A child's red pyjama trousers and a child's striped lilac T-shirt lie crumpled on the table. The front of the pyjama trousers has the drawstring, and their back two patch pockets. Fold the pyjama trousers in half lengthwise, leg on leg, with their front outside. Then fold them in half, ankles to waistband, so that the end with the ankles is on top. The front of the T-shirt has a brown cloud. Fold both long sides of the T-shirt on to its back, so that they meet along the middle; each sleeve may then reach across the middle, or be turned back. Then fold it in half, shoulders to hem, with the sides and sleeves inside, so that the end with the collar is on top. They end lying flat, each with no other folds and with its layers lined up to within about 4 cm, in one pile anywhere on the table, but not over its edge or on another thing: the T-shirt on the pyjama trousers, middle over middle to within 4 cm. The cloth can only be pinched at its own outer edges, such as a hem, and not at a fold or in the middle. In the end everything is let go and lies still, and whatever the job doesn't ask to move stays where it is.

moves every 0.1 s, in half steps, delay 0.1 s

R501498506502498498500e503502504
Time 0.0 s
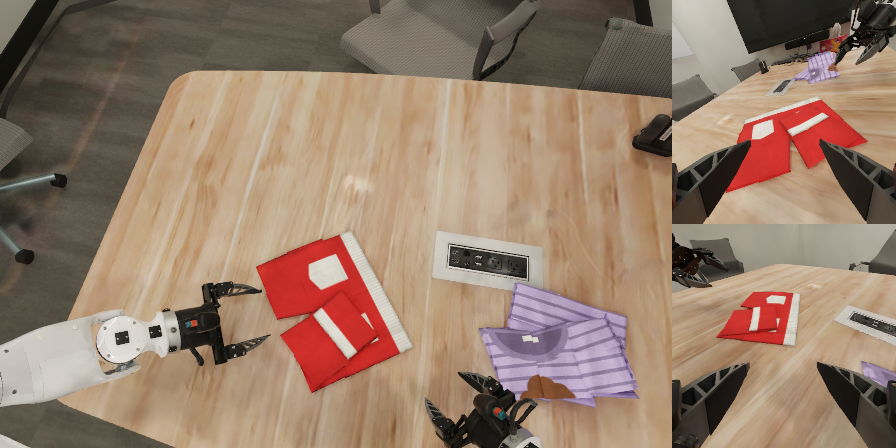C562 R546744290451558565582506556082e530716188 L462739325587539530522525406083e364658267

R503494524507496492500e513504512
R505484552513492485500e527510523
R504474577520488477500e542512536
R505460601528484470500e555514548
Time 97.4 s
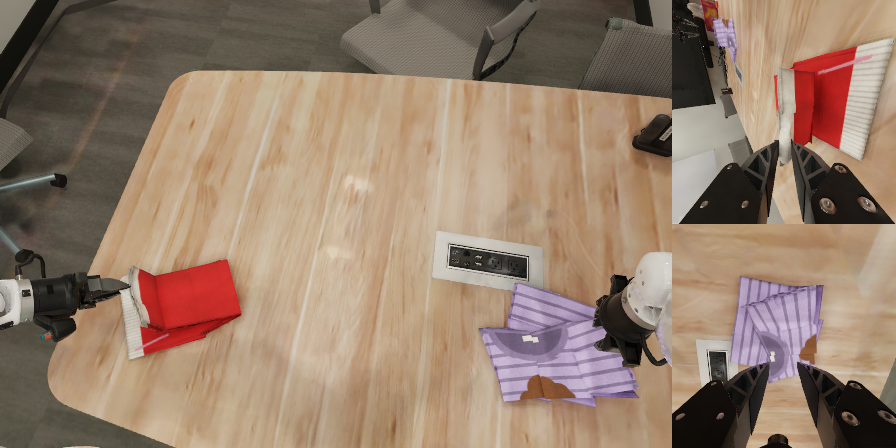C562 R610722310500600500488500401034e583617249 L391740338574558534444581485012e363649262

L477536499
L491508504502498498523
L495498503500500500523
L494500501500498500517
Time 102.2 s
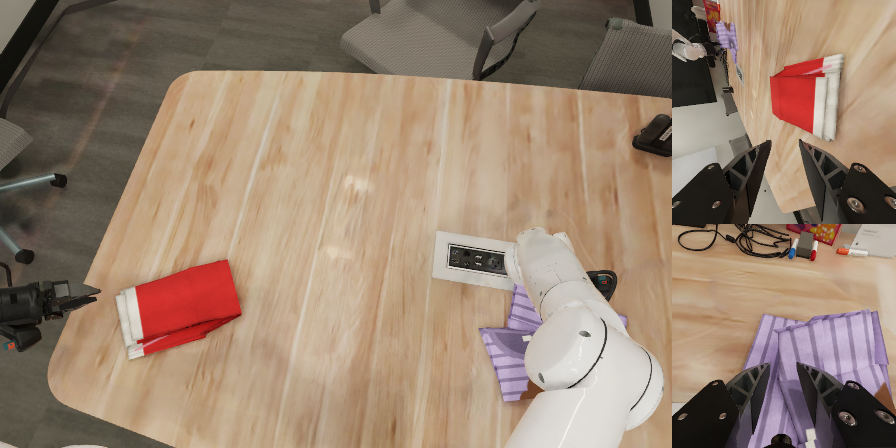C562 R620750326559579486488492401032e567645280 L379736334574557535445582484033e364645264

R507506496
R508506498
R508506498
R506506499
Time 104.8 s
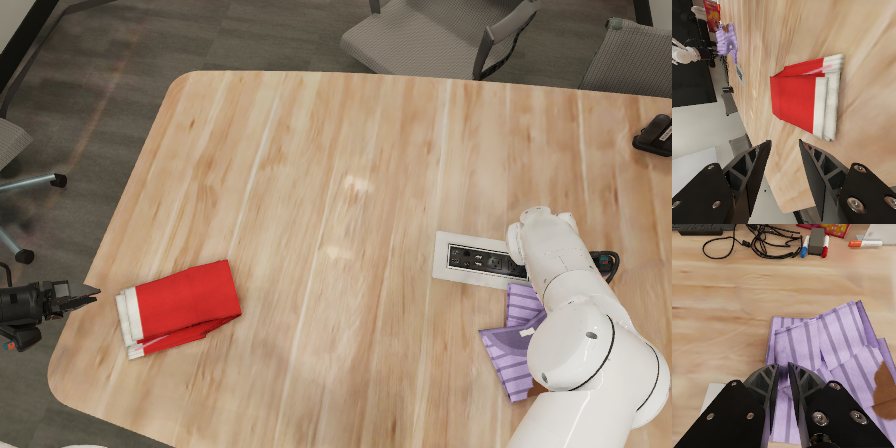C562 R614738339555583496488503401012e565637279 L379736334574557535445582484033e364645264

R395304612535496513490e466392476
R384282598537494511490e462388463
R373270578537492511490e457388452
R366264555535488509490e454390438
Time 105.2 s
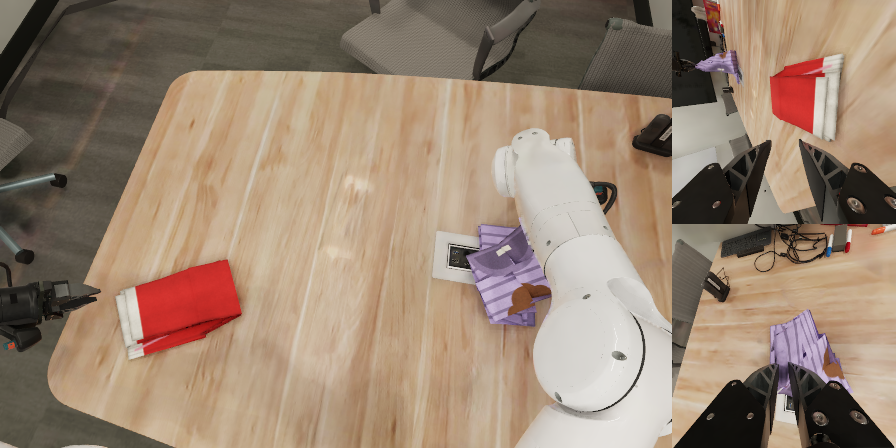C562 R592698360548586519490527404012e558616273 L379736334574557535445582484033e364645264

R367264528534488507490e452398428
R368278503532488506490e453408420
R374298482529486504490e454420416
R382324465525486501490e456434417
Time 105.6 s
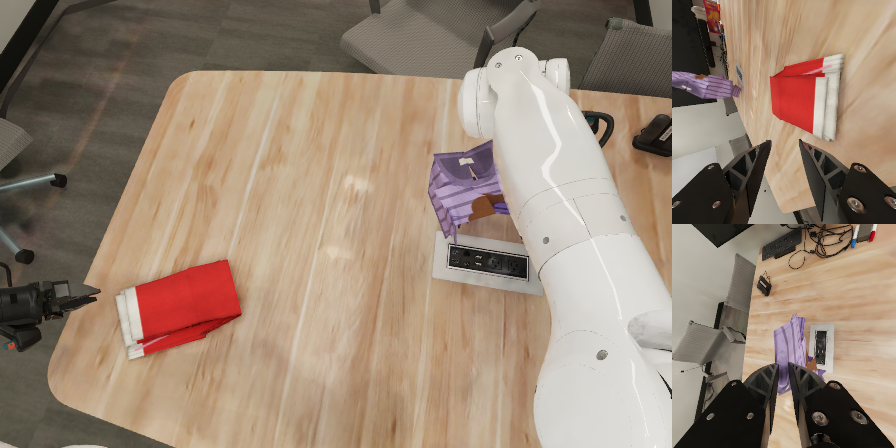C562 R565652364541581542496548412012e549597259 L379736334574557535445582484033e364645264

R401354455520490500490e460450425
R418386458516492499490e466464436
R442420465512494498490e475476450
R464454477508496498490e486486470
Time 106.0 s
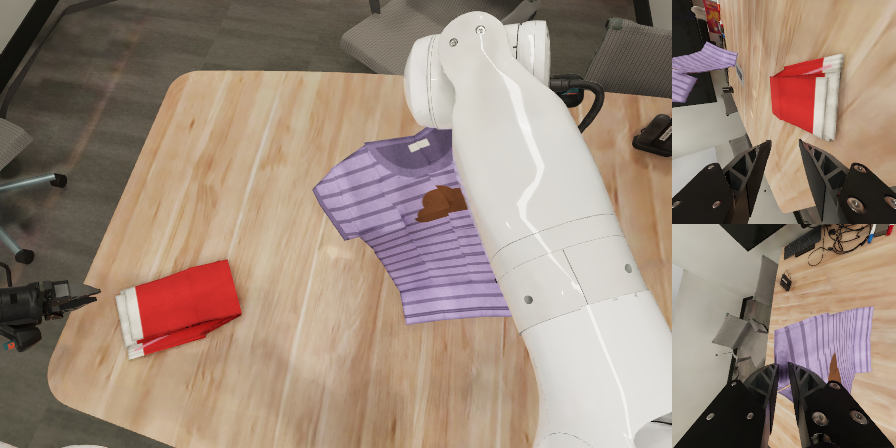C562 R546624357537574556502559420012e541587245 L379736334574557535445582484033e364645264

R485482489e495494487
R495496497
hold
hold
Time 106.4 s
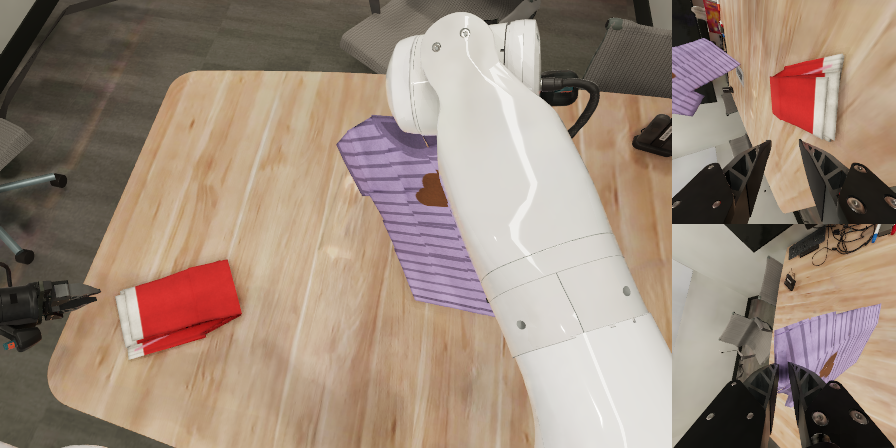C562 R543621354537573558504561421012e540585242 L379736334574557535445582484033e364645264

hold
L507488513505506503500e500496502
L530452545518516508500e506480509
L564396589540532514500e514456519
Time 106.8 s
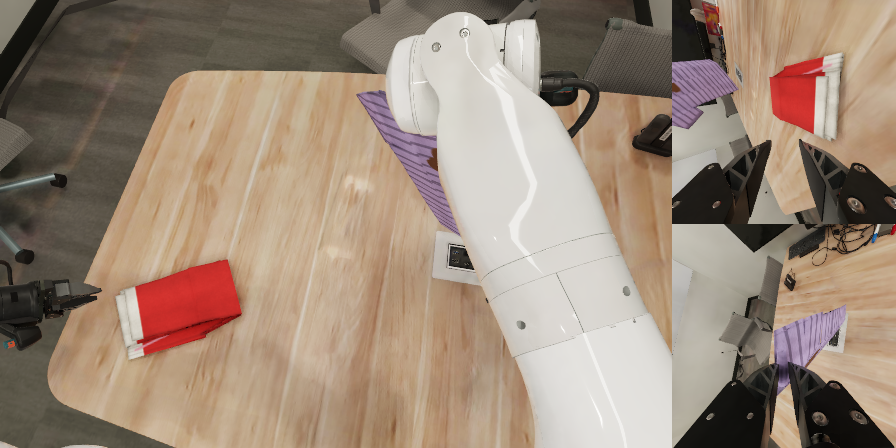C562 R543621354537573558504561421012e540585242 L381735336574557534443581488033e364644265

L600342618557548521500e524436526
L637300625571560526500e532420526
L670270609580568530500e541408520
L698258577585572535500e550402512
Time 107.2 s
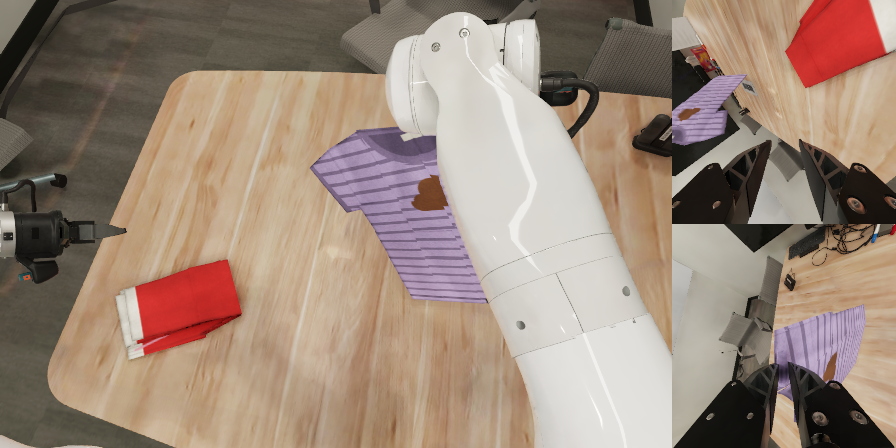C562 R542621354537573558504561421012e540585242 L402702357577556531436564542033e369631269

L714262535587574537500e554402503
L717282491584576538500e558408494
L704318459575570535500e557418490
L676360441565560529500e552432485
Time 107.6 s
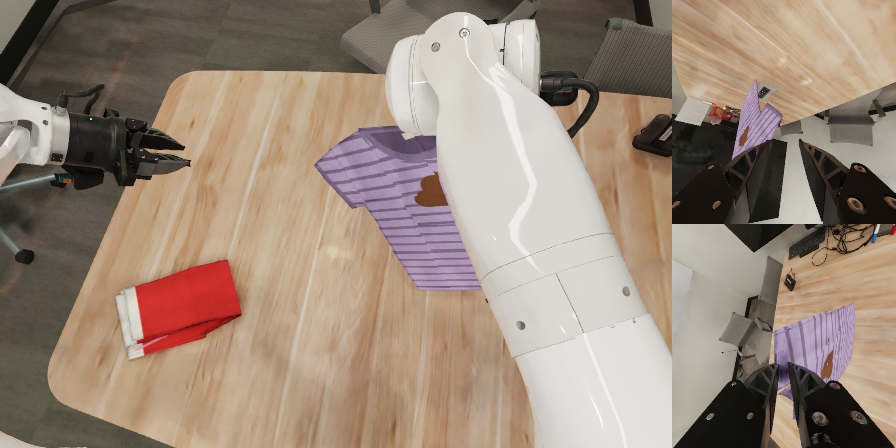C562 R542620354537573558504561421012e540585242 L444657363576560526464507593033e379613270

L634406439550546522500e539450484
L581448456528528515500e525472491
L533480481509512506500e509490496
L505494495
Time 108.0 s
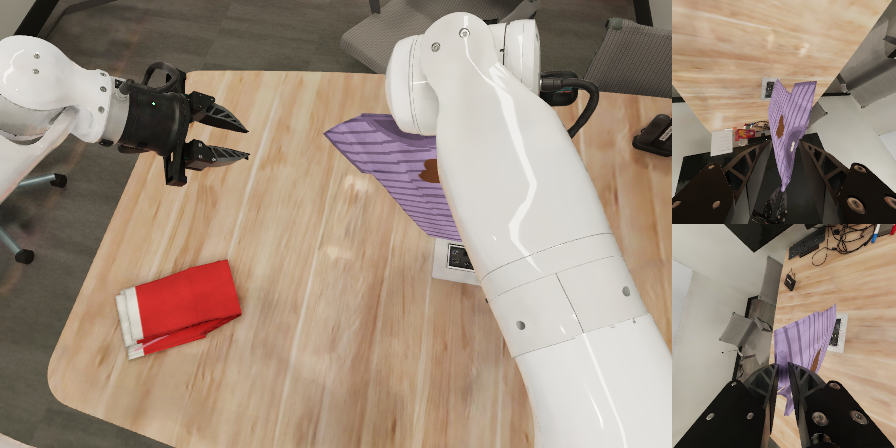C562 R542620354537573558504561421012e540585242 L467641353574563523492475597033e387604268

hold
hold
hold
hold
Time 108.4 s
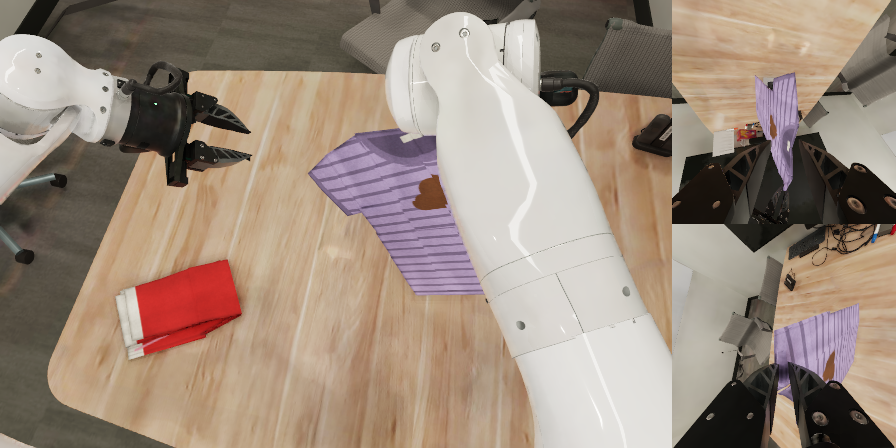C562 R542620354537573558504561421012e540585242 L467640353574563522493475597033e387603268

hold
hold
hold
hold
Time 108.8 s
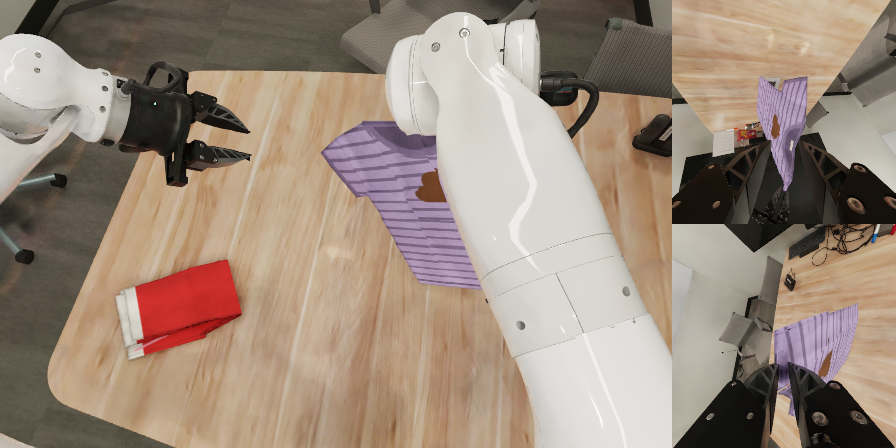C562 R542620354537573558504561421012e540585242 L467640353574563522493475597033e387603268

hold
hold
hold
hold
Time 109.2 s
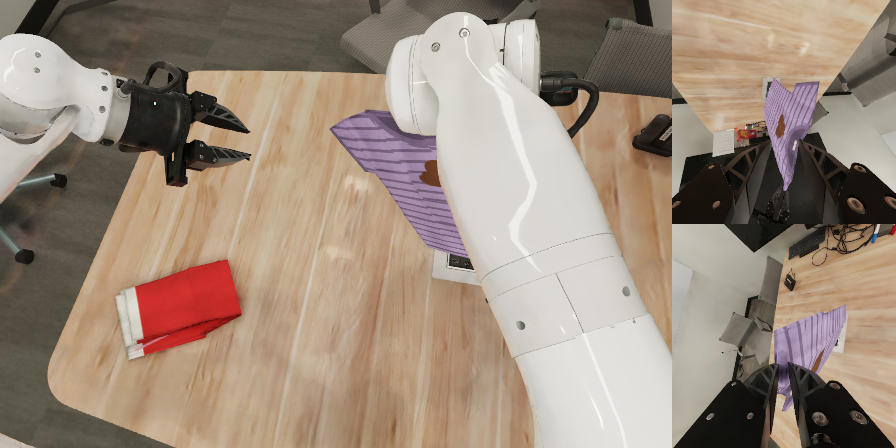C562 R542620354537573558504561421012e540585242 L467640353574563522493475597033e387603268

hold
hold
hold
hold
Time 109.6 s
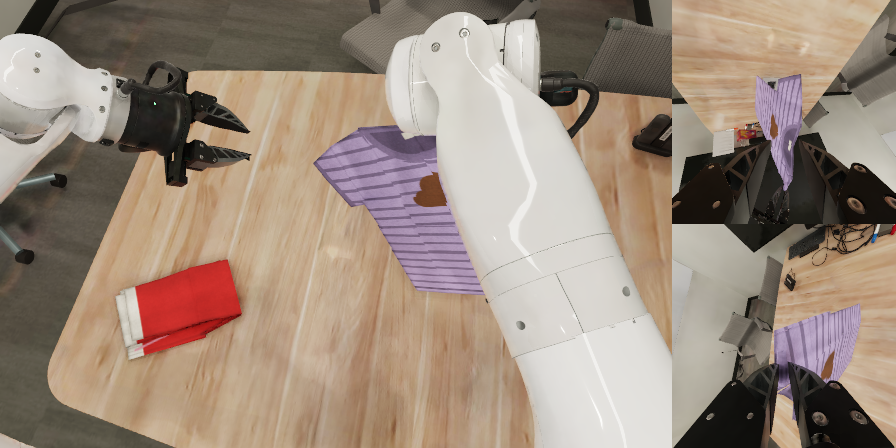C562 R542620354537573558504561421012e540585242 L467640353574563522493475597033e387603268

hold
hold
hold
hold
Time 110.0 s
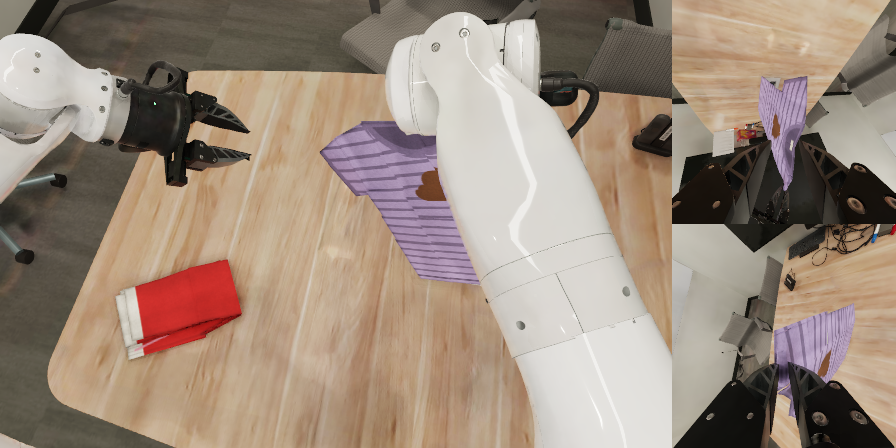C562 R542620354537573558504561421012e540585242 L467640353574563522493475597033e387603268

hold
hold
hold
hold
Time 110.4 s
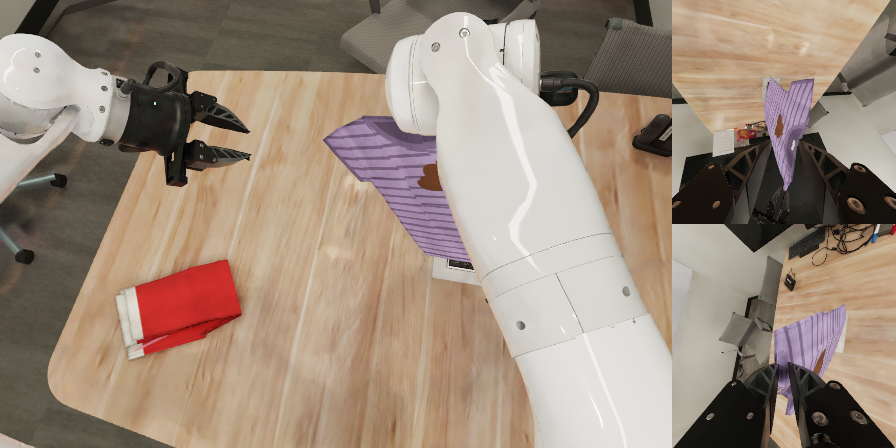C562 R542620354537573558504561421012e540585242 L467640353574563522493475597033e387603268

hold
hold
hold
hold
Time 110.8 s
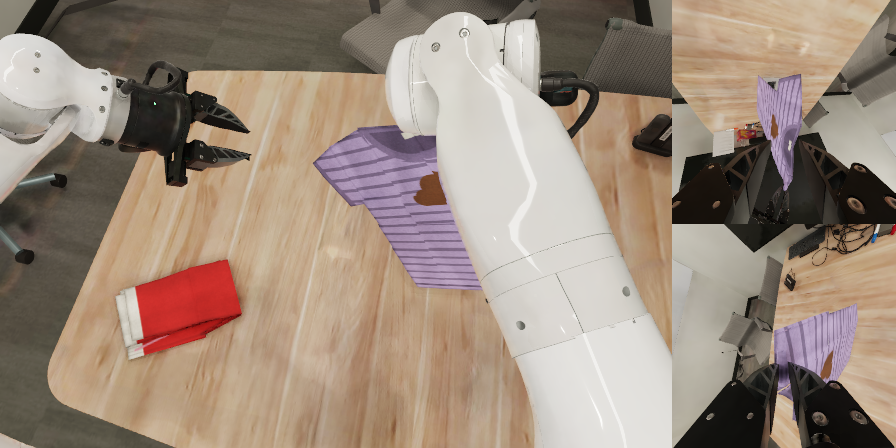C562 R542620354537573558504561421012e540585242 L467640353574563522493475597033e387603268

hold
hold
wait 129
L518514519502502500510
L536526537500504500510
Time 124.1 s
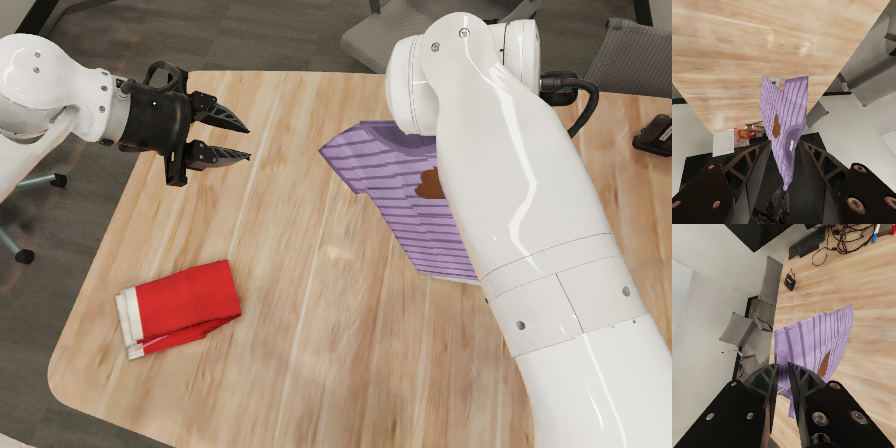C562 R542620354537573558504561421012e540585242 L468640354574563522493474596035e388603269

L546534543498506502515
L546532545500506502510
L548532545500506500515
L548532545500506500510
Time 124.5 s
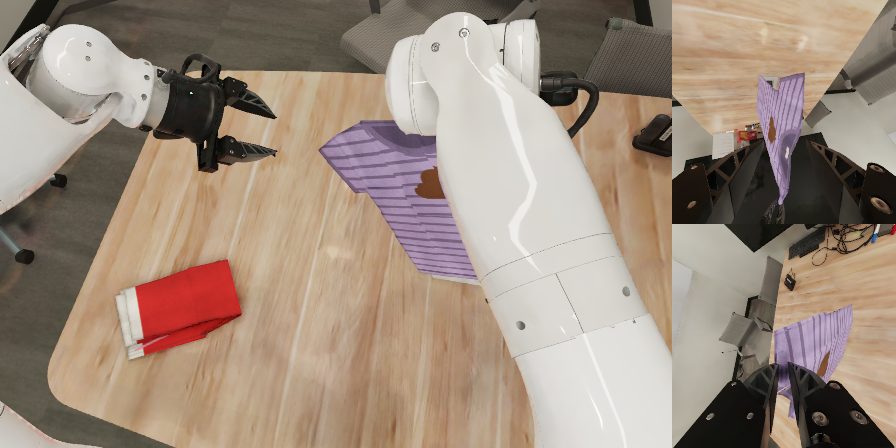C562 R542620354537573558504561421012e540585242 L476647362575563519496475597054e395604279

L546532545500506500515
L546532545500506500511
L549534541500506500515
L553536536500506500510
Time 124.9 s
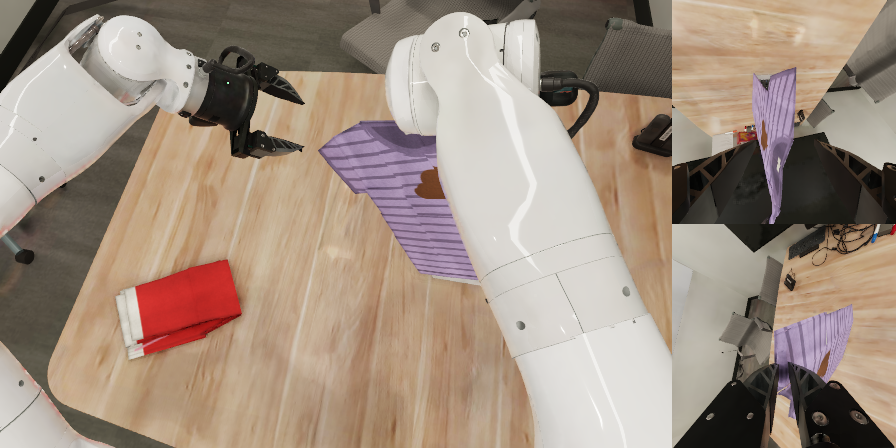C562 R542620354537573558504561421012e540585242 L485653371576563516500475597073e405607289

L553538530500504500506
L552540524
L535524513
L530522506
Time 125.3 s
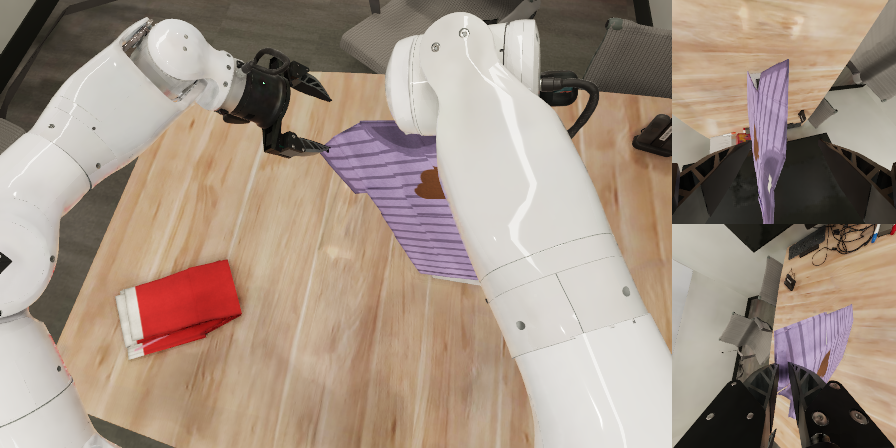C562 R542620354537573558504561421012e540585242 L495660377576563515502475597081e414612297

L532522508
L533528503
L523516503
L517512503
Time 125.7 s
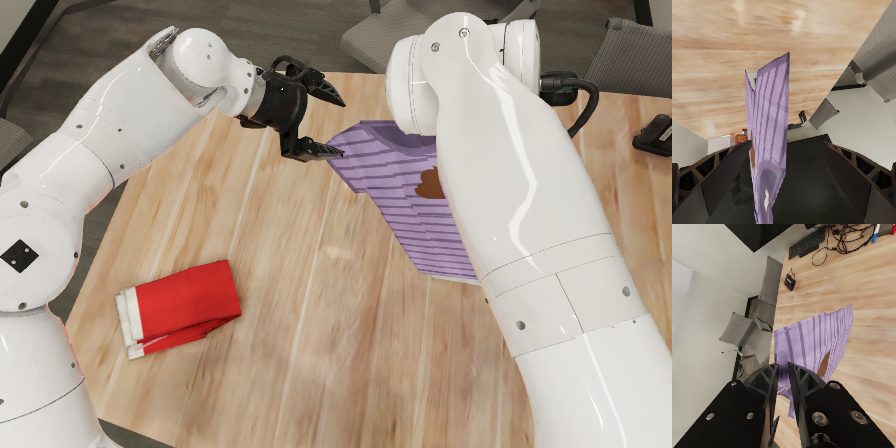C562 R542620354537573558504561421012e540585242 L500665378576563515502475597081e417614299

L517512503
L518512500
L516510501
L513508501
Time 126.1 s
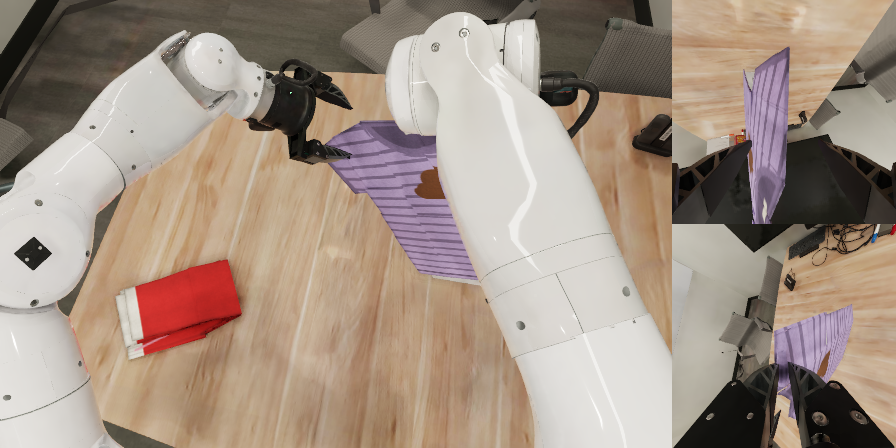C562 R542620354537573558504561421012e540585242 L503667379576563515502475597081e419615300

L513508501
L513508501
L513508501
L508506500
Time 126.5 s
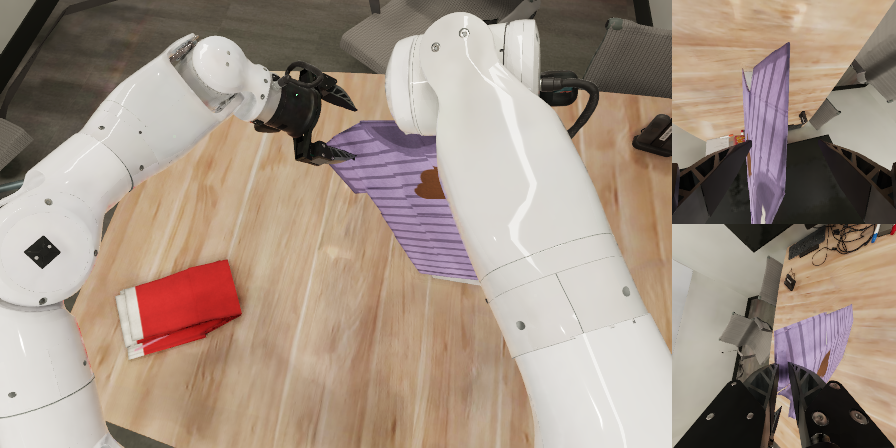C562 R542620354537573558504561421012e540585242 L505668379576563515502475597081e420616301

L506502499500500500460
L504500499500500500460
L504500499500500500460
L504500499500500500460
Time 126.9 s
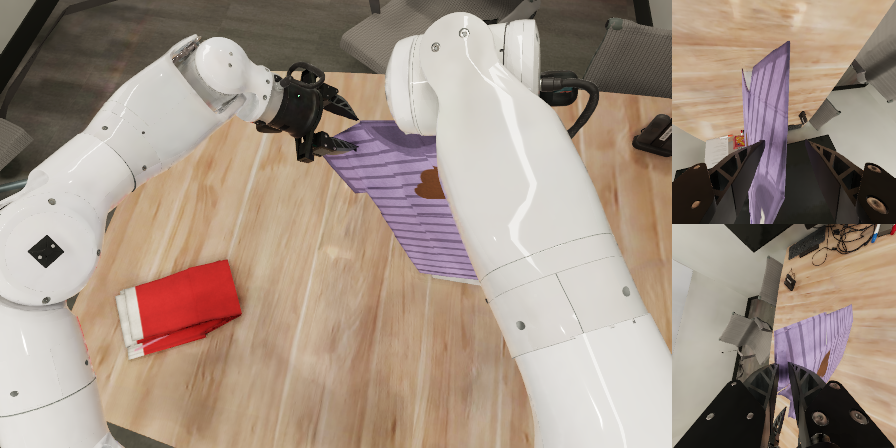C562 R542620354537573558504561421012e540585242 L505669379576563515502475597043e421616301

L504500499500500500464
L502500498500500500480
L502500500500500500485
L500500500500500500485
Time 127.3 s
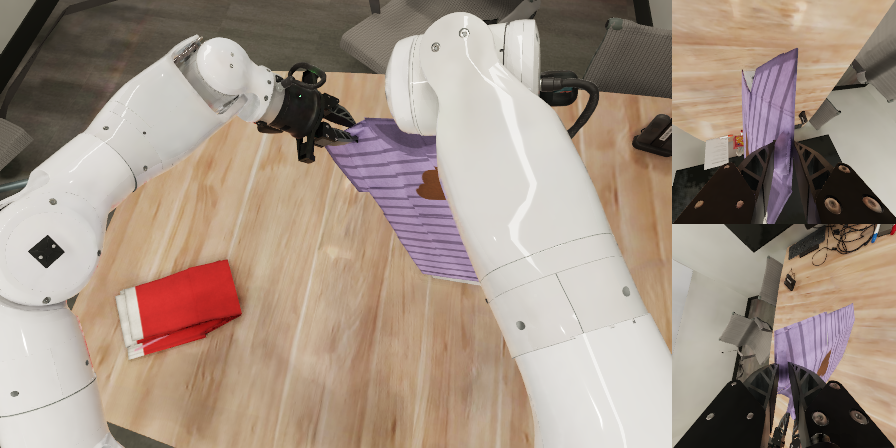C562 R542620354537573558504561421012e540585242 L506669379576563515502475597016e421616301

L500500500500500500485
hold
hold
hold
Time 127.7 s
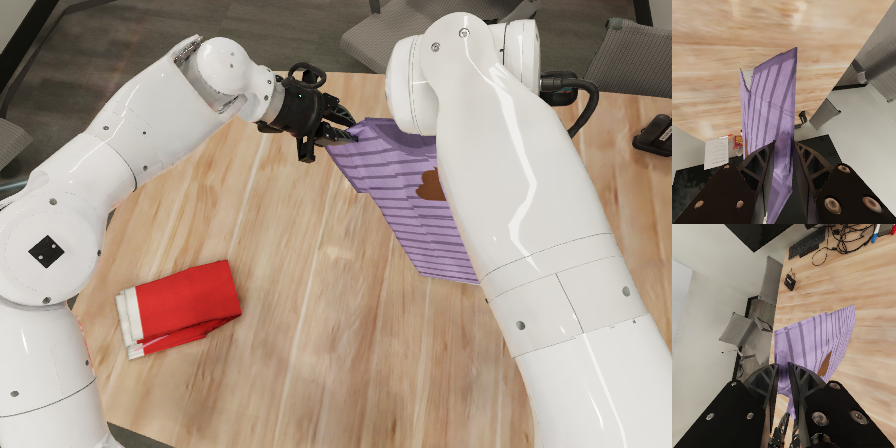C562 R542620354537573558504561421012e540585242 L506669379576563515502474597016e421616301

hold
hold
hold
hold
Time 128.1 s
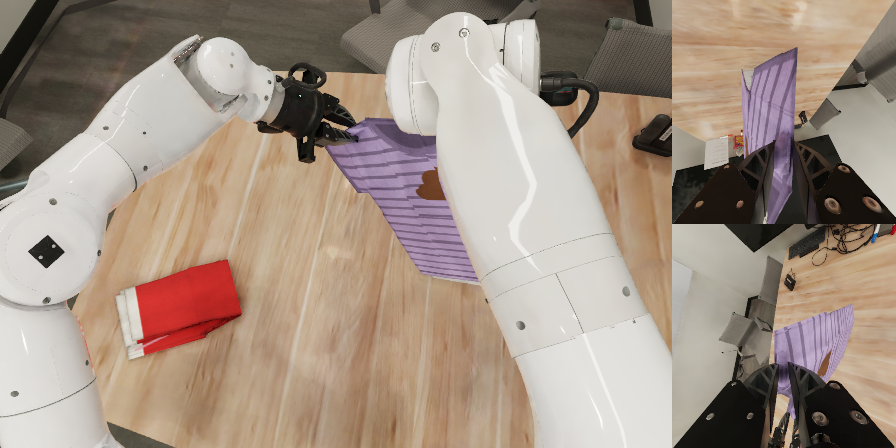C562 R542620354537573558504561421012e540585242 L506669379576563515502475597016e421616301

hold
hold
hold
hold
hold
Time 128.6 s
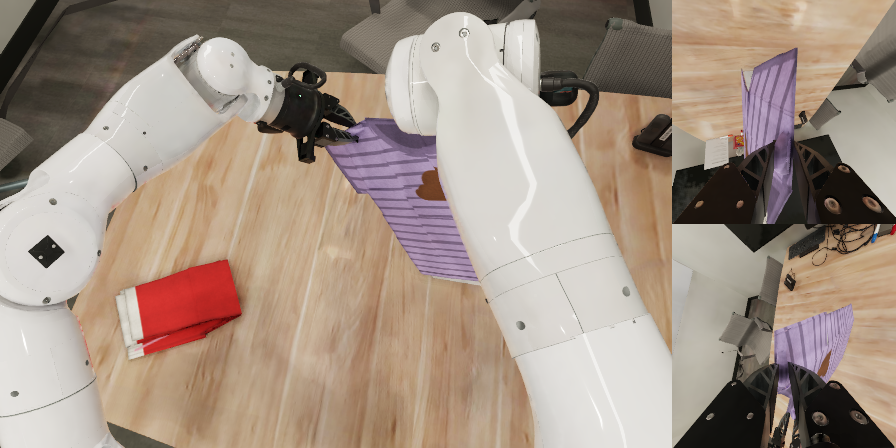C562 R542620354537573558504561421012e540585242 L506669379576563515502475597016e421616301

hold
hold
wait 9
R502506510501500504490 L496494509503500504490
R503510522502500508490 L492490518507498505490
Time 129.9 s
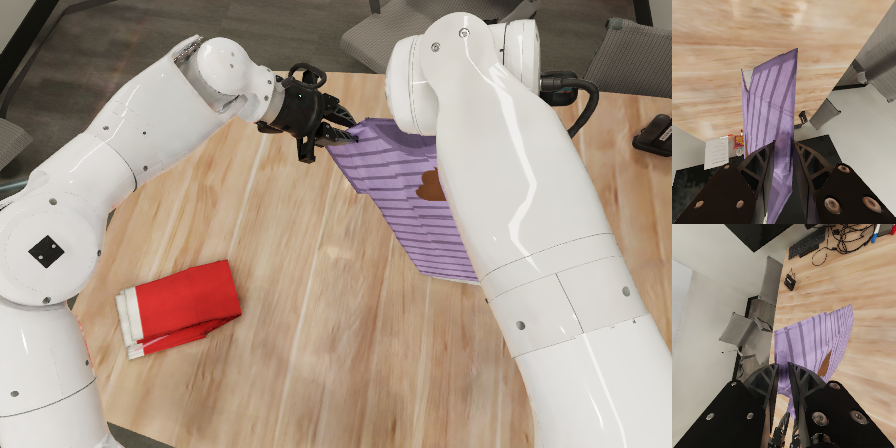C562 R542621355536573558503561421012e540586242 L506669379576563515502474597016e421616301

R502514528502500512490 L489486525509496506490
R502512528502500512490 L489486525509496506490
R501512526502500510490 L491484524509496506490
R501512526502500510490 L490484522509496506490
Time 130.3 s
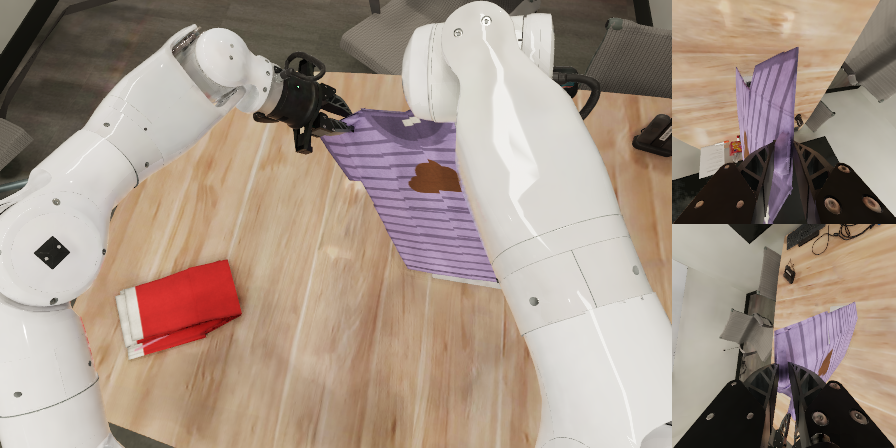C562 R543623360531574559499563422012e542587246 L504667384573565520501469595016e423615301

R502514528502500510490 L490482522509496506490
R502514528504500509490 L491484524509498506490
R500514529504500509490 L489484525509498506490
R501512526502500510490 L490486522509496506490
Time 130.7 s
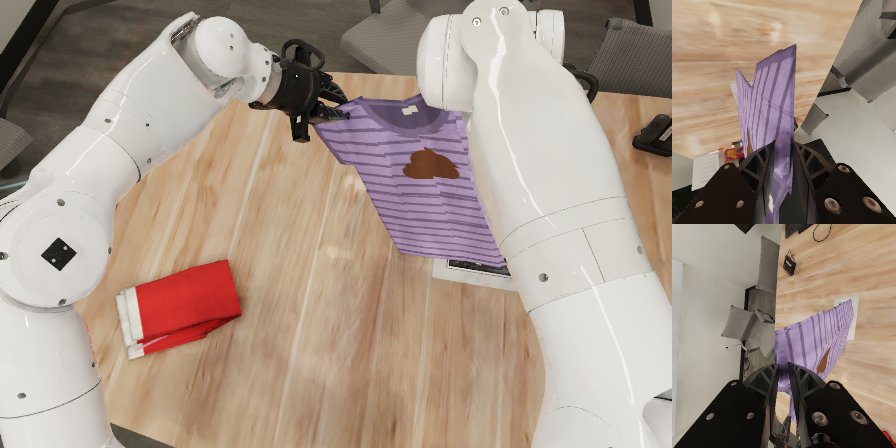C562 R543626365527575561495564423012e544590250 L502664388570567525501464593016e424614301

R503512526502500510490 L490486522509496506490
R501512526502500510490 L491484524509496506490
R501514526502500510490 L489484525509496506490
R502514528504500509490 L490484522508498507490
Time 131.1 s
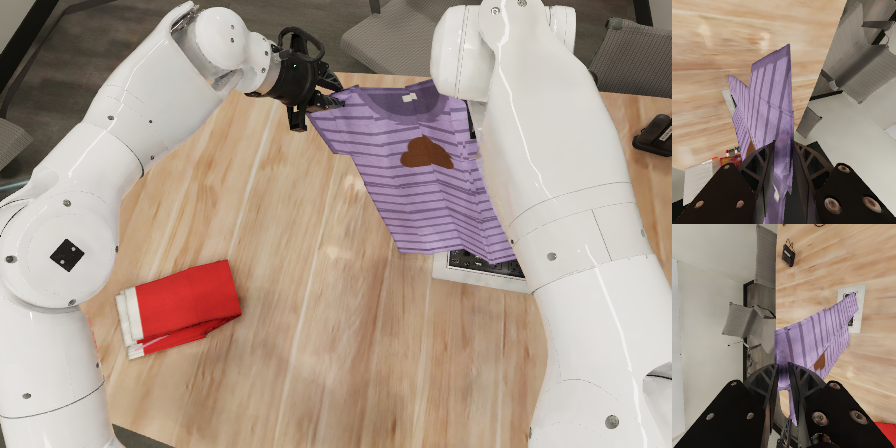C562 R543628370522576562491565424012e545592254 L500661392567568531500458591016e426614301

R502512528504500509490 L490484522508498507490
R501512526502500510490 L491486524509496506490
R501512526502500510490 L489488525509496506490
R502514528502500512490 L489486525509496506490
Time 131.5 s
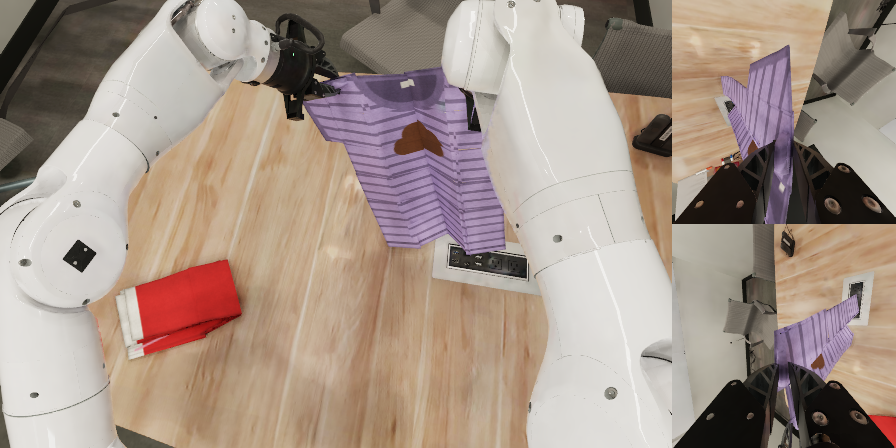C562 R543631376517576563486565426012e547595258 L498658397563569536500453588016e428614301

R502514528502500512490 L490484522509496506490
R503514526502500510490 L490486522508498507490
R503512526504500509490 L490486522508498507490
R504512528504500509490 L489484525509496506490
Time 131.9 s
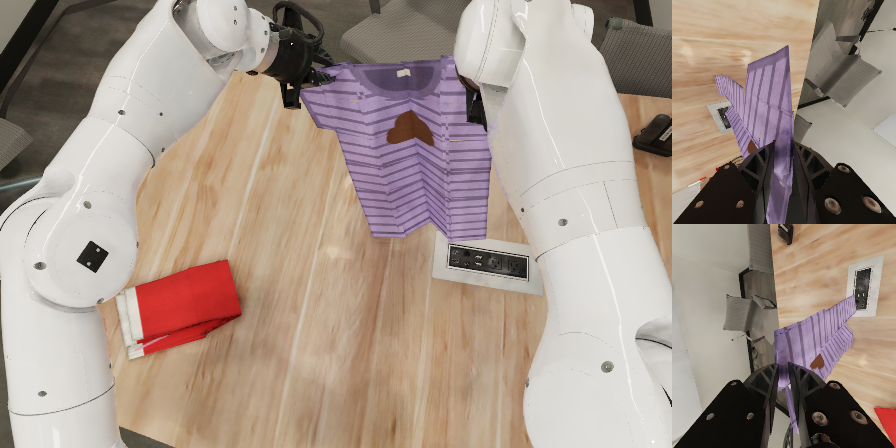C562 R544633381511575565482566427012e548598263 L496656401559569541501448586016e431615301

R502514528502500510490 L490484522509496506490
R502514528502500510490 L491484524509496506490
R501512526502500510490 L491486524509496506490
R501512526502500510490 L490486522509498506490
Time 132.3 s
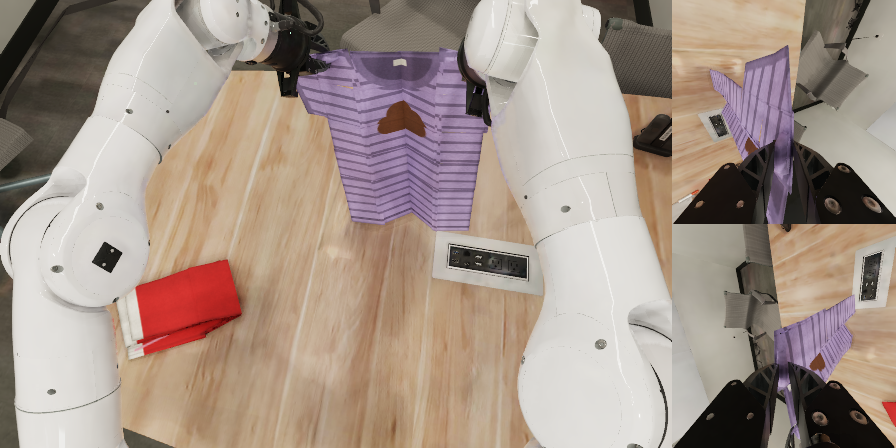C562 R544636386506575566477566428012e549602267 L494653406555569547501443582016e433616302

R499512527502500510490 L490486520508498507490
R501514524502500508490 L492488520507498505490
R502512520504500507490 L494488520507498505490
R500510518504500507490 L494488518507498505490
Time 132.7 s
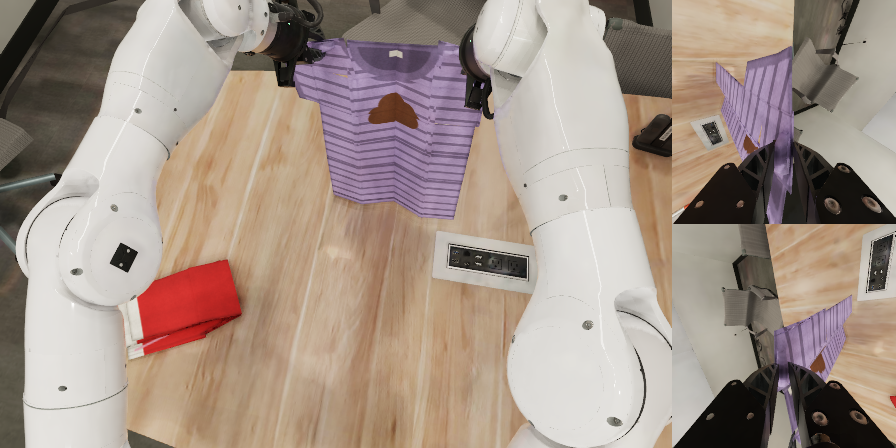C562 R544638391502574567473565429012e548606271 L492651410552569551502439580016e436618303

R501508516501500506490 L495488515507498505490
R501506514501500504490 L496492511505498503490
R501506512501500506490 L496492509505498503490
R501508512 L496492509505498503490
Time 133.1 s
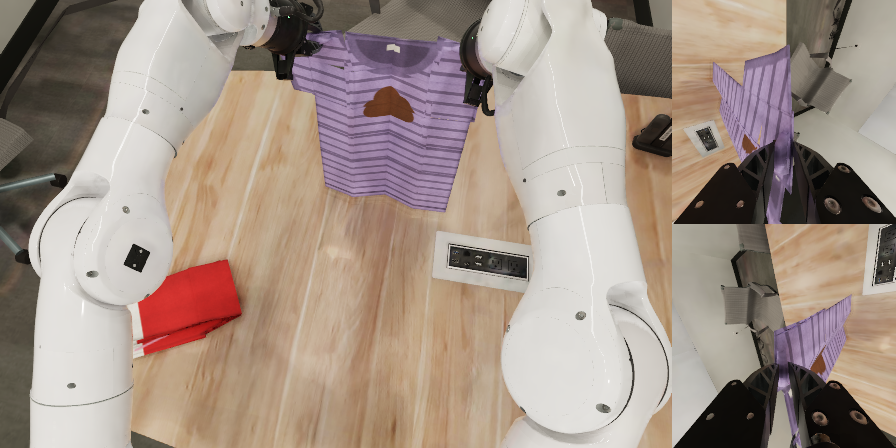C562 R545639394499573568471565430012e548609273 L491649412549568554502437577016e437619304

R501508512501500504490 L496492511505498503490
R498506511501500504490 L496492511
R500506510501500504490 L496494509505500503490
R500506510501500504490 L496492509
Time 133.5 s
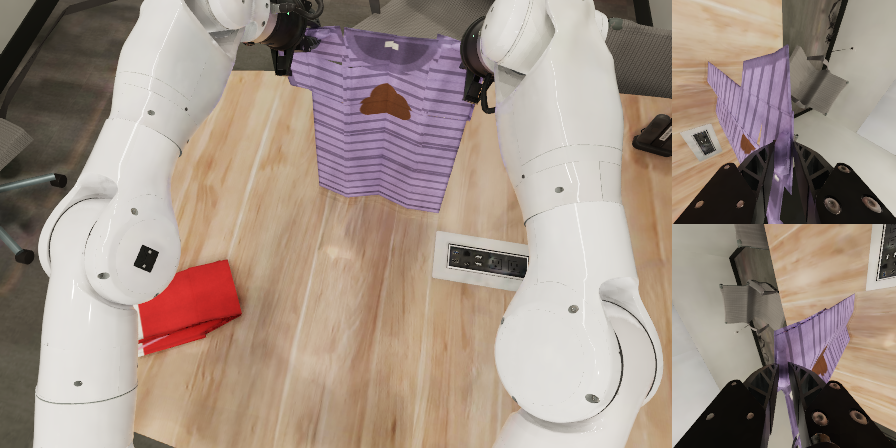C562 R545640397497572569469565431012e548611275 L490648414548568556503435576016e439621304

R500506508 L497494507
R499504506501500504490 L497494507502498502490
R499504506 L499494506505498503490
R502504508501500504490 L499492506
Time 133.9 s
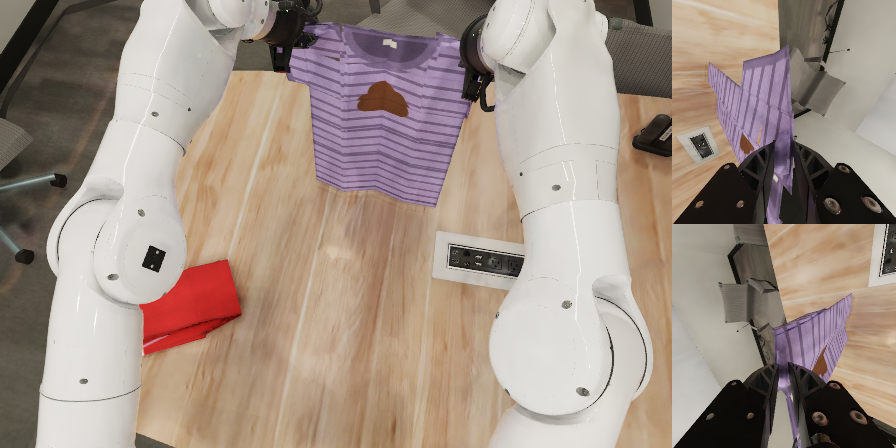C562 R545641398496572569468565431012e547613277 L489647415547567558503434575016e440623305

R500506508 L497492507
R500506508 L498494509504500501490
R500506508501498504490 L498494509e504504501
R502504508 L497494505503500504490
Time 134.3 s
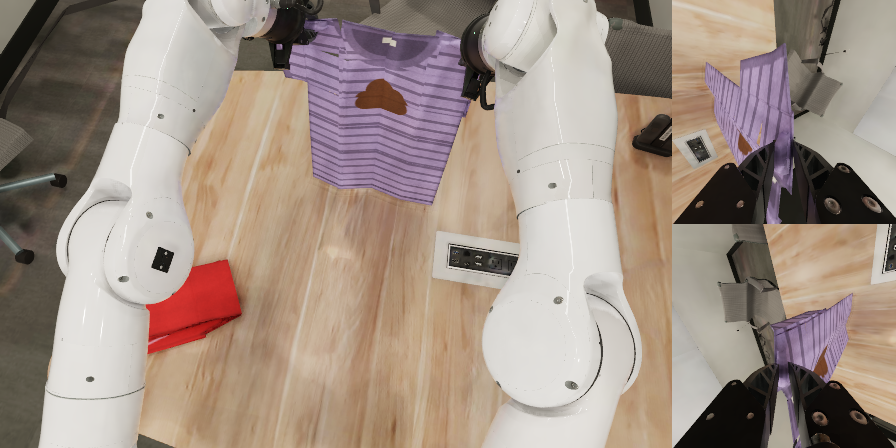C562 R545642400494571570467565431012e546615279 L489646417546566559503432574016e441625306

R501504506 L497494507
R499504506500500502490 L499492506504498501490
R499504504 L499494504e502502500
R500504502 L498496502
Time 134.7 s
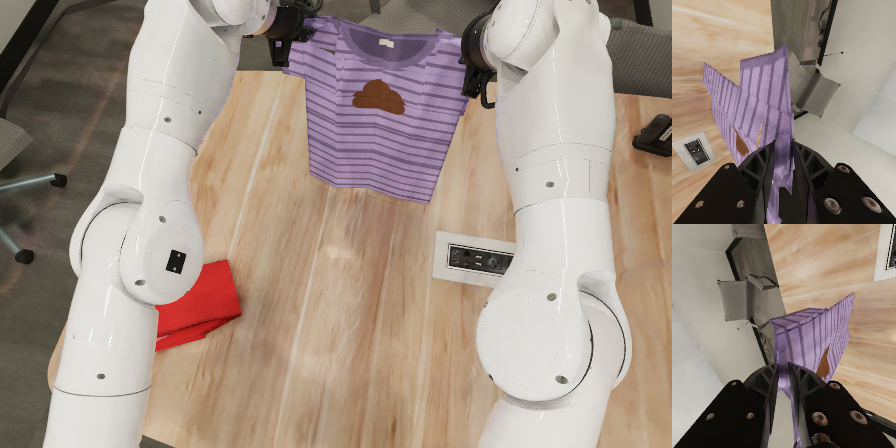C562 R545642401493571570466564431012e546617280 L489646418545566560504431572016e443627307

L496498501e503508504
L496498501e505512505
L498496500e507514505
L498496500e509518506
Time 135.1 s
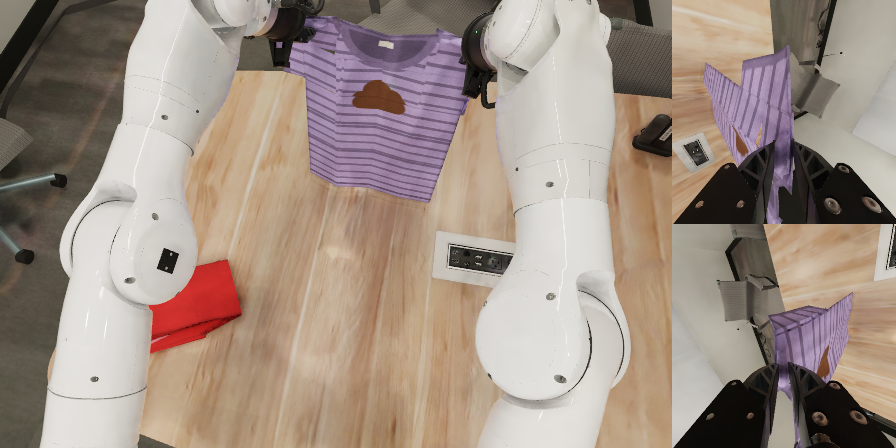C562 R545642401493571570466564431012e546617280 L489646418544566561504431572016e442625306

L498496502e509520506
Le509520506
Le509516504
Le507512503
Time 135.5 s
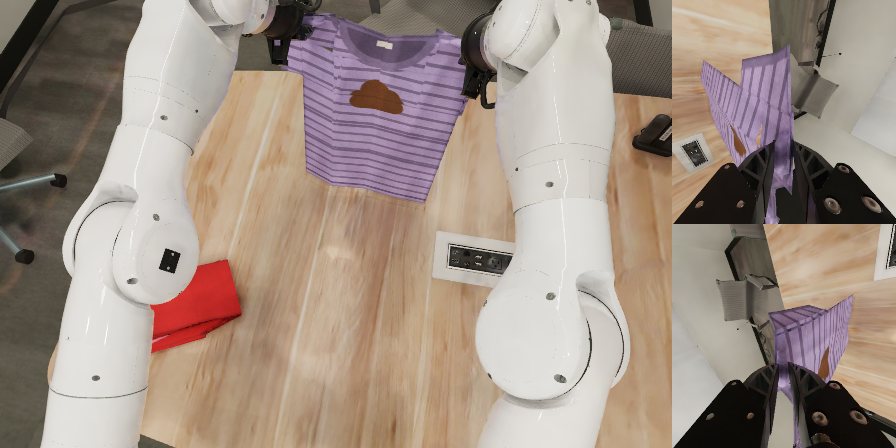C562 R545643401493571570466564431012e546617280 L488645418544566561503431572016e442626306

Le507512505
Le507512505
Le507512505
Le505512505
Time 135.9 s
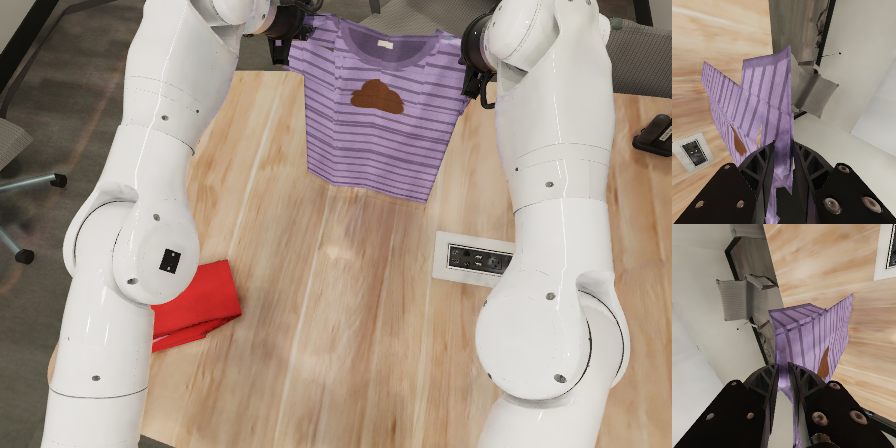C562 R545643401493571570466564431012e546618280 L489645418544566561503431572016e442626306

Le505512503
Le505510503
Le505508503
R499508494498500500490 L496510493498500500490e484474491
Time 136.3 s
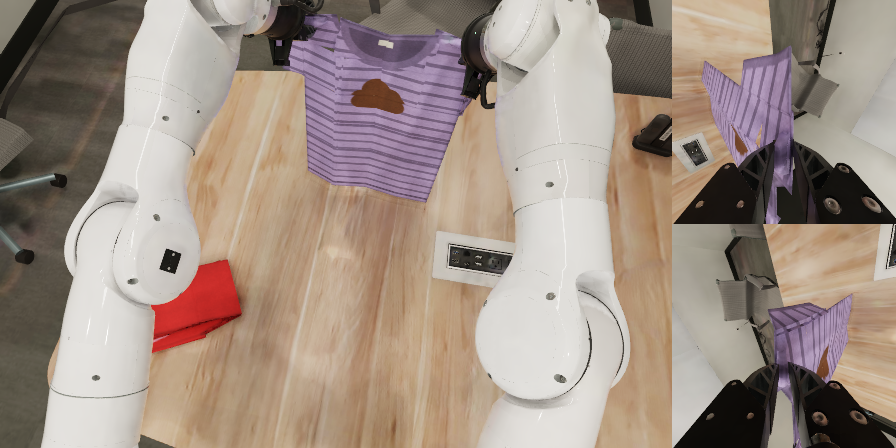C562 R545643401493571570466564431012e546617280 L489645418544566561503431572016e442625306

R497518486494500501490 L495520487496500503490e472454483
R496522482494498501490 L494524481
R496520482496498501490 L496526482496502501490
R495516478492498502490 L495520477492502502490
